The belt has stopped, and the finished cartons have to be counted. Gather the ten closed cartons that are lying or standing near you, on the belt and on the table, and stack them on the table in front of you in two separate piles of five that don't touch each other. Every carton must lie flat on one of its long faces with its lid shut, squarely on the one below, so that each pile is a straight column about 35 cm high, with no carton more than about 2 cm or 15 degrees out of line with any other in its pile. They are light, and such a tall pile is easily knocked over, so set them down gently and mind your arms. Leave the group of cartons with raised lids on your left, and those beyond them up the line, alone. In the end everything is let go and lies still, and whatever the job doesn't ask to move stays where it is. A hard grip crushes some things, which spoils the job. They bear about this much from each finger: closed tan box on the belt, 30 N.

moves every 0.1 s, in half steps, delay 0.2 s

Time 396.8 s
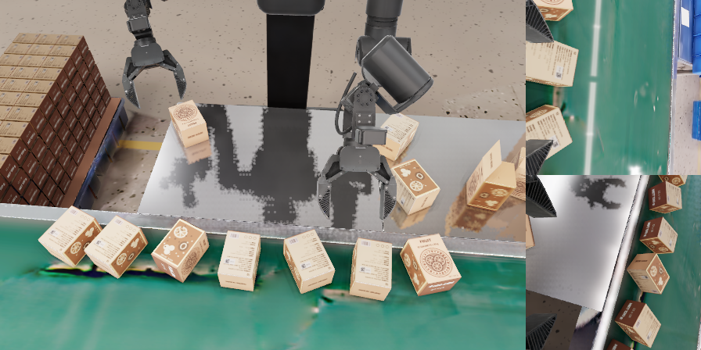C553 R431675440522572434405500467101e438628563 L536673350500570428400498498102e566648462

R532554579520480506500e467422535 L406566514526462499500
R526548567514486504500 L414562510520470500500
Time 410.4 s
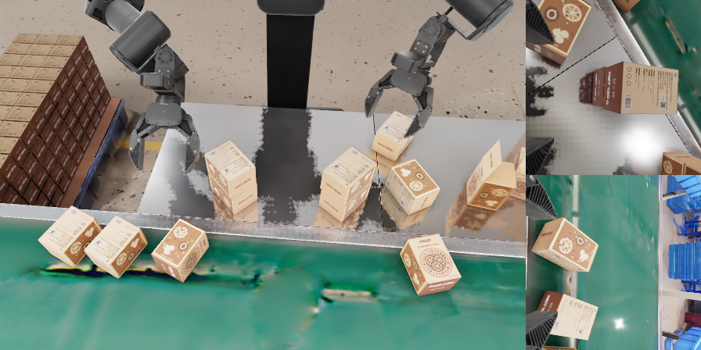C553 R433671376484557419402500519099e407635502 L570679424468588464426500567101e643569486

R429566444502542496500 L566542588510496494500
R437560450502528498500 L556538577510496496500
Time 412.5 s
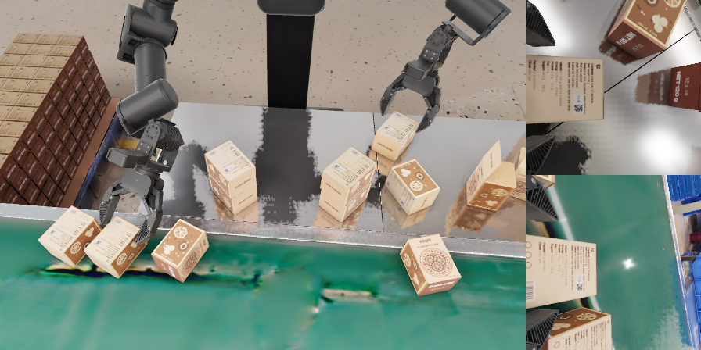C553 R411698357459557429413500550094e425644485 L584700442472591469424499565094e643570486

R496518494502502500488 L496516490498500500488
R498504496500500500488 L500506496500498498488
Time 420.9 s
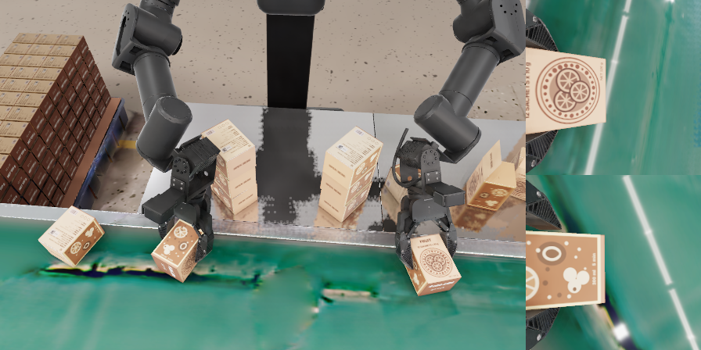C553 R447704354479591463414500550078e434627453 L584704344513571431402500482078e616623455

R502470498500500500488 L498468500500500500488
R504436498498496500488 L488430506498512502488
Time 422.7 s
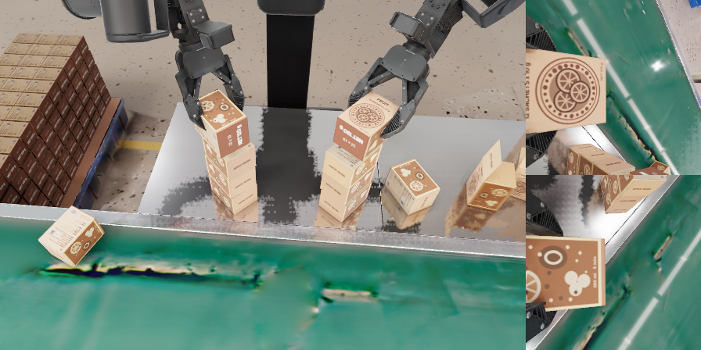C553 R476643397526591466420501440068e404599458 L541642391448571452432499573073e639589469

R504502506 L496506506
hold
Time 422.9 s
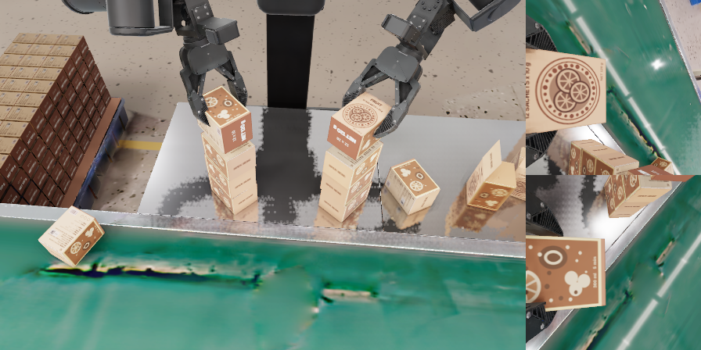C553 R476644398526591466420500440068e403599459 L541645392448571452431499573073e639590469

hold
hold
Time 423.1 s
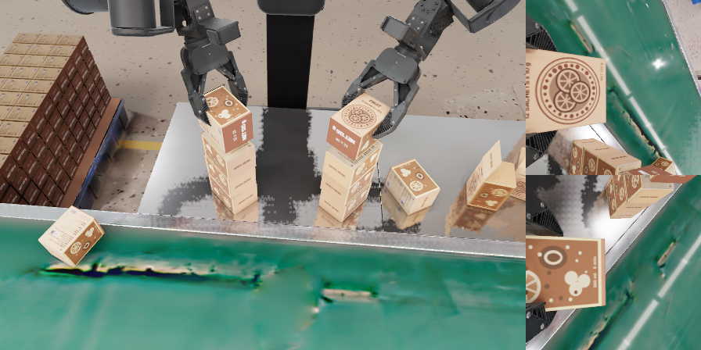C553 R476644398525591466420500440068e403599459 L541644392448571452431499573073e639590469

R500502500 L500502500
R500508502 L502508500
R502522502 L504522502
R502530502e494506508 L502532504
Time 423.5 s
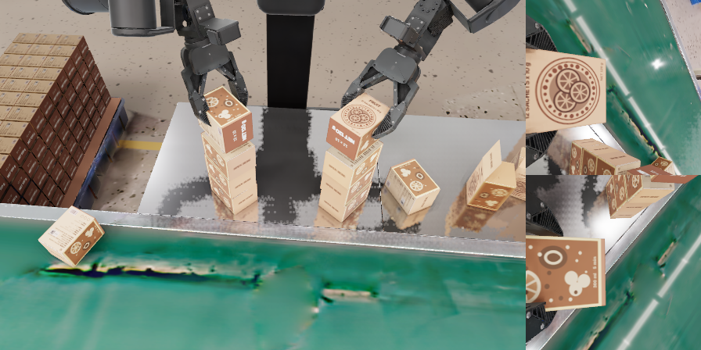C553 R476645398525591466420500440068e403599460 L541645392448571452431499573073e639590469

R502530502e492500508 L502532506
R498524502 L500526504
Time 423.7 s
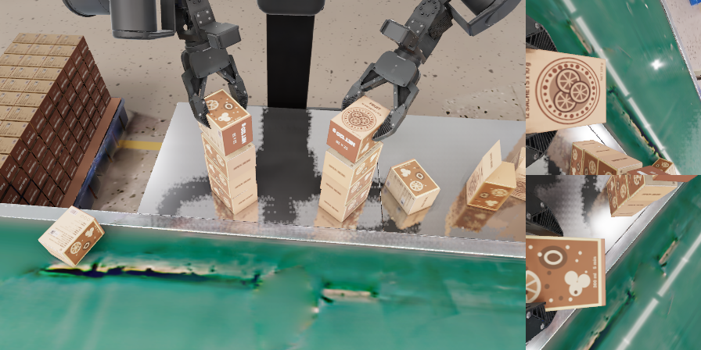C553 R476648398526590466420500440068e402600460 L541648392448570451431500573073e639591470

R500514500 L500516502
R502510502 L500510502
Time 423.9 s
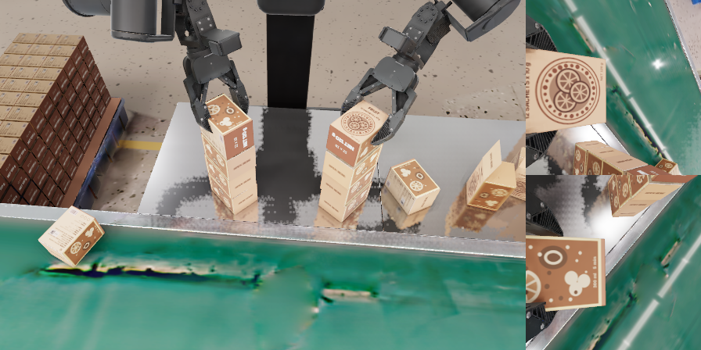C553 R476650398525590466420500440068e402601461 L542650392448571452431499573073e639591470

R500504500500500500528 L500504500500500500523
R500502500500500500528e494484502 L500502500500500500523
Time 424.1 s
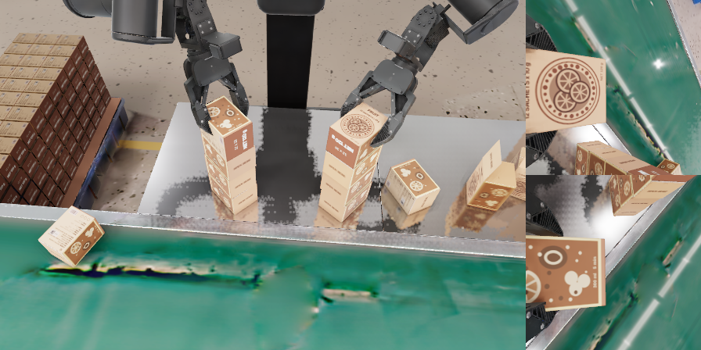C553 R476651399525590466420500440068e402601461 L542652392448571452431499573073e639591470

R498488504500500500523e490472502 L502494502500500498519
R492474506498500502509 L506488506500500498508
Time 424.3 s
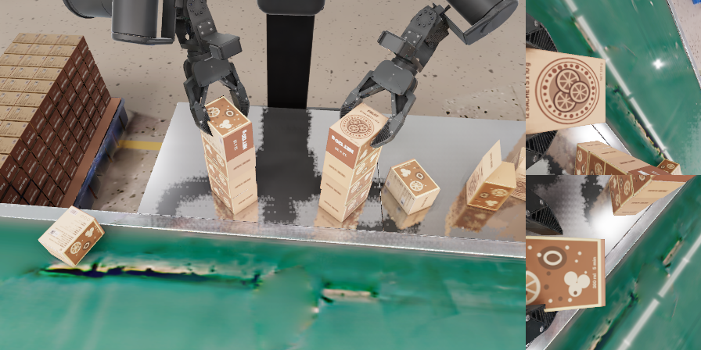C553 R477651399526590466420501440086e401600461 L541652392448571452431499573088e639591470

R488448510 L512470512
R482428514 L520458518
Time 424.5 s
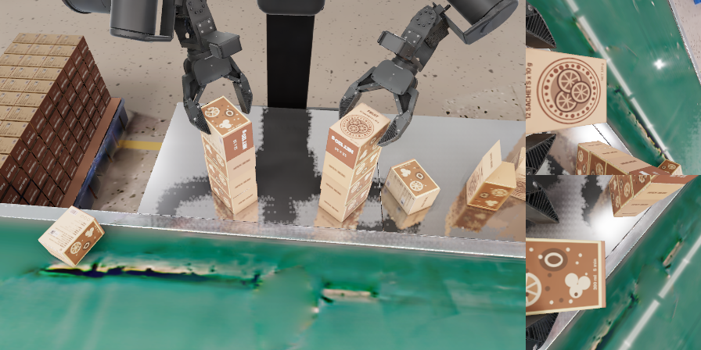C553 R476649399525590466420500440095e400597462 L542651393449571452431499573096e640590471

R454422499496508500500 L529444521
R428428486494516500500 L535438525
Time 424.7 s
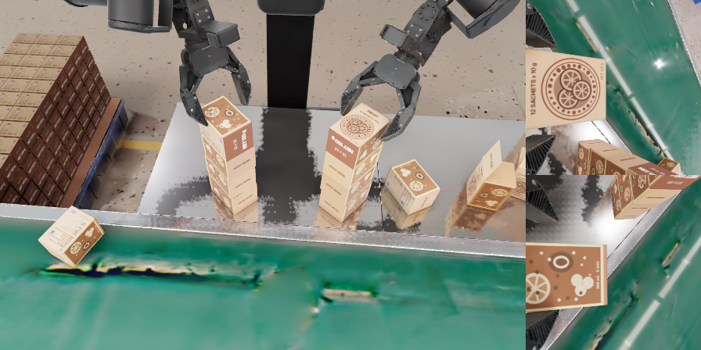C553 R475642401526591466420501440095e398593463 L544647395448571452431499573096e641588473

R397456468490526500500 L545454523
R383480457488532500500 L551474523
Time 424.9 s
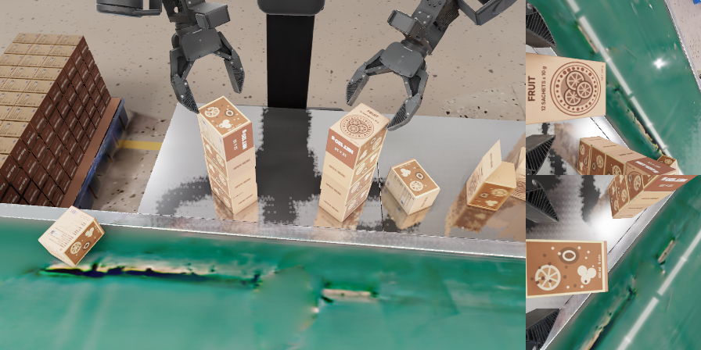C553 R468636401524590464417500444095e395589466 L547641398448571452431499573096e642583478

R377512459488538500505e460492573 L561508525500490500500
R381528459488542498505e464496577 L567536526500480500500
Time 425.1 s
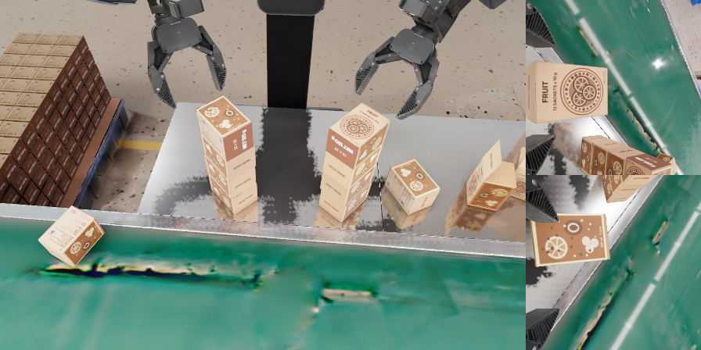C553 R456633396519588457411497454095e392587472 L552638400448571452432500573096e644577485

R383546465488544498500 L565568530504464498500
R387558467488544498500 L563580528504450498500
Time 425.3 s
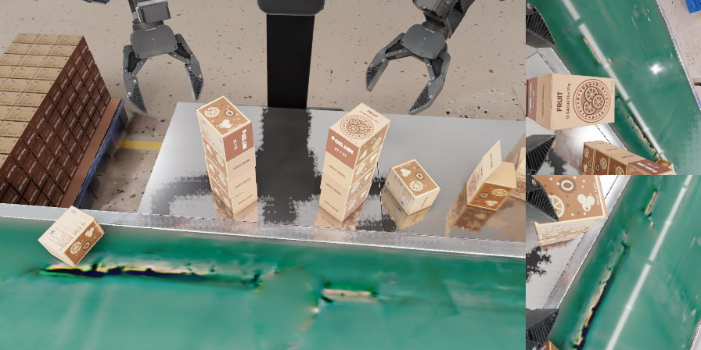C553 R444635391513586450405495468097e388587479 L558640401451570447427500568096e644572492

R393572471488546498500 L549584529506446502500
R397578470488546498500 L545584525506442502500
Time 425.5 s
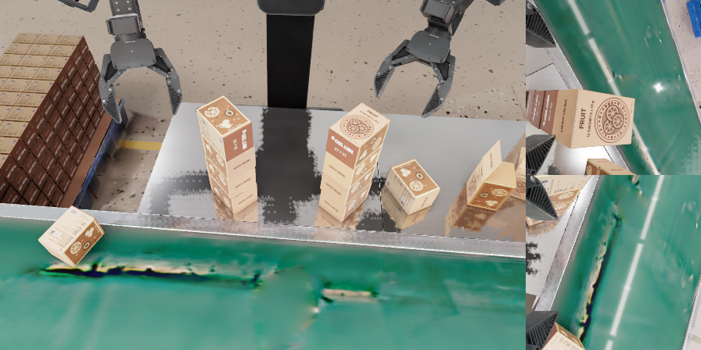C553 R432640387505583444401495484099e386587485 L565647403462570439416501553096e644569496

R403588474490544498500 L535584521504442502500
R405592474490544498500 L529584521504444502500
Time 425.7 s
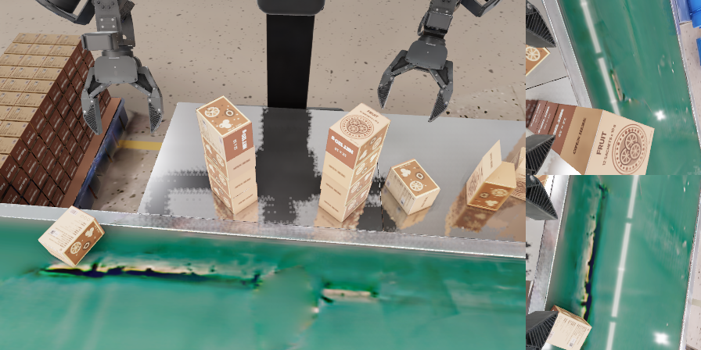C553 R421646382495579439400495502099e385588490 L571654403477570432406501533096e644571495

R409600476490544500500 L526586519506444502500
R413604478492540500500 L528588513506444502500
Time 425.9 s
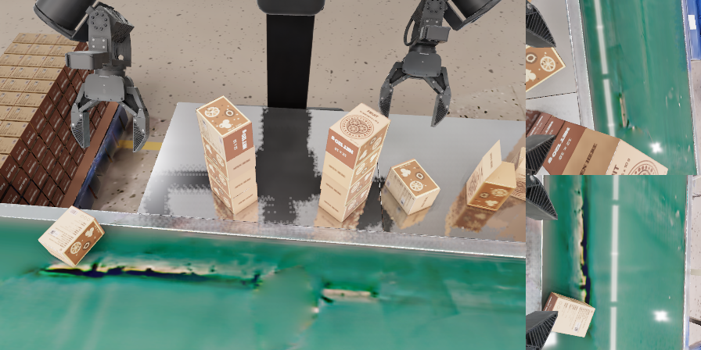C553 R411654378486576436402497518099e385591491 L575662404492569428401501513096e644578490

R421610480492534498500 L526590507504448502500
R421608478492532498500e524572483 L524592505504450502500
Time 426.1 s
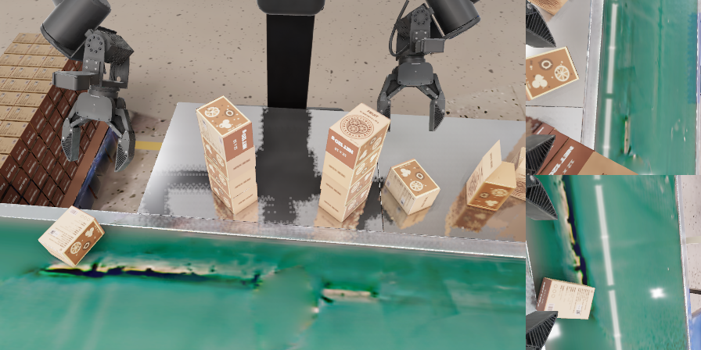C553 R403663375476573436405498532099e385595491 L578669405507570429400500491096e643588484

R440602483498522498500e526570483 L520580500504462500500
R452592485498514496500 L514566496502474500500
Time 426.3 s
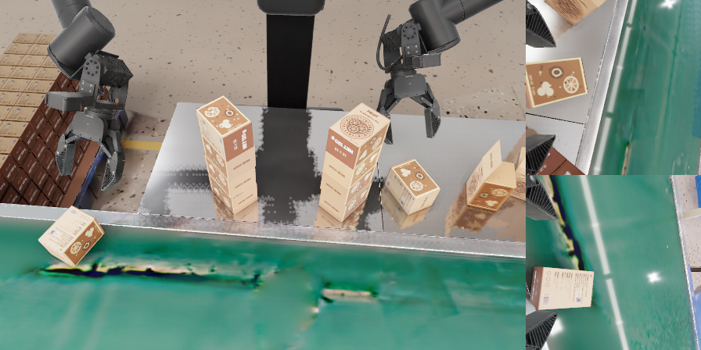C553 R394673372469570436410499543099e388601489 L581678405519570432404500473096e640598479

R466560489498508498500 L510540494500484500500
R478542495 L506528496500492500500
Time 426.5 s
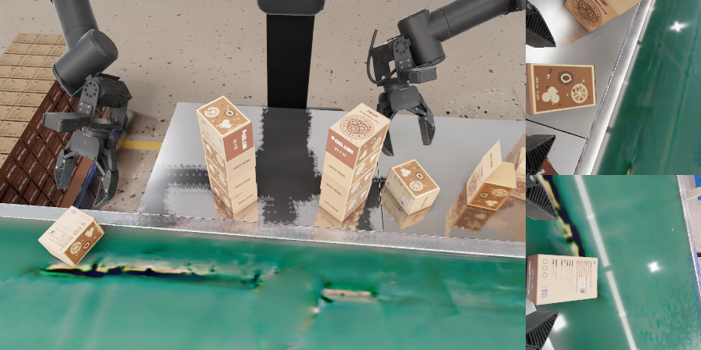C553 R389682370467570437412501547099e390607487 L583684404526571434407500463096e638605475

R494520496 L504512498
R498508500 L502506500
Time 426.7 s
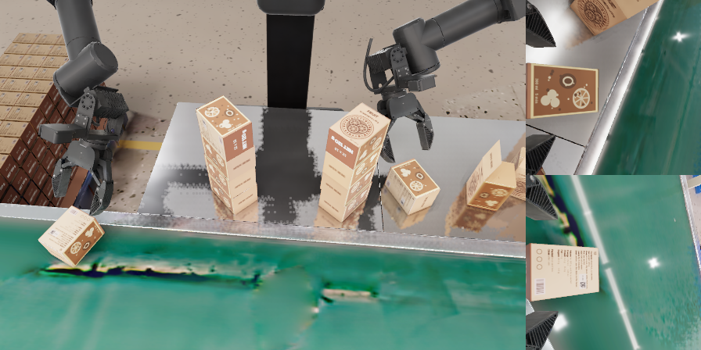C553 R387686370466570437413501549099e391609486 L583687404528571435408500460096e636607474

hold
hold
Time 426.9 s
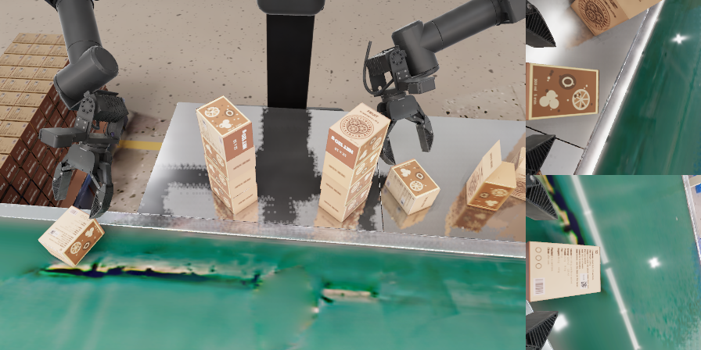C553 R387687370466570438413501549099e391609486 L583687404528571435408500460096e636608474

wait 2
R498510494 L502510496
R494518490 L502518492
R488542480500500500494 L508544480500500500494
